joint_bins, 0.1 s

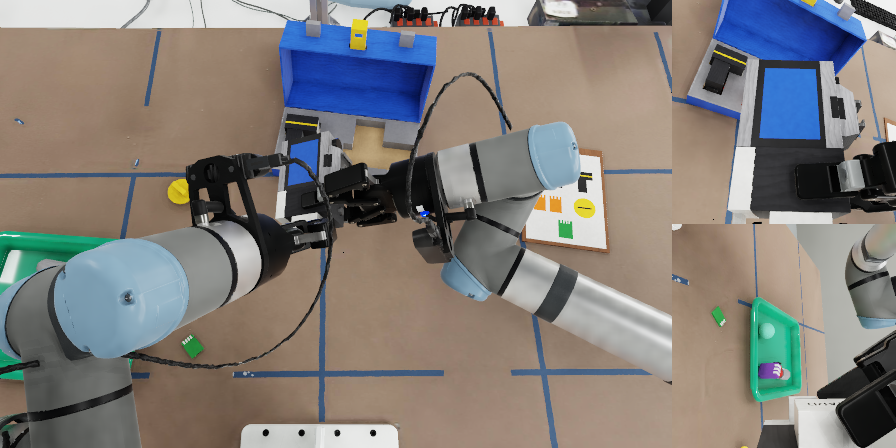R joints 38 -55 82 0 127 -72, 416 2 260, -7 92 -39, 3 39 92, 61. L joints -19 -126 -122 -95 -80 -84, 380 15 279, 47 -37 -80, -2 -91 41, 52. Camera 186 -24 821, 35 0 -94, 0 -100 0

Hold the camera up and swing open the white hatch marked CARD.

128 128 128 128 128 128 60 128 128 128 128 128 128 34
